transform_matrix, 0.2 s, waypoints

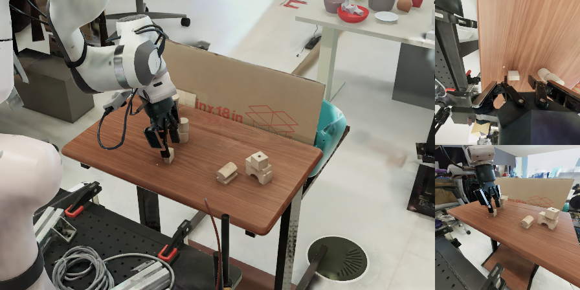R 527 47 35, 5 -20 -98, 97 23 1, 60. Camera -361 -661 876, 68 43 -59, 54 -84 0
matrix: -0.226 0.973 0.053 0.527 0.952 0.233 -0.199 0.047 -0.206 0.006 -0.978 0.035; gripper: 0.060

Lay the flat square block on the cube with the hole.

matrix: -0.249 0.969 -0.010 0.520 0.968 0.249 0.031 0.048 0.032 -0.002 -0.999 0.038
